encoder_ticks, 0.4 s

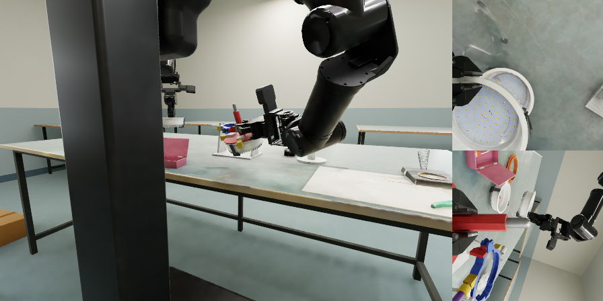R joints 19 -46 35 -86 -9 -52 20, 258 -113 156, 42 91 -2, 87 -40 29, 22. L joints 112 120 94 -97 23 66 -65, 416 348 171, -17 -13 -98, -83 -51 22, 8. Camera -479 -451 212, 87 47 -18, 47 -88 0
2265,1529,2443,1069,1950,1454,2273,22,3322,3410,3115,940,2304,2798,1311,8

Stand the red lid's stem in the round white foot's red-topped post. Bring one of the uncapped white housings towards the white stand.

2359,1507,2278,978,2152,1487,2124,0,3334,3430,3183,867,2375,2950,1382,0
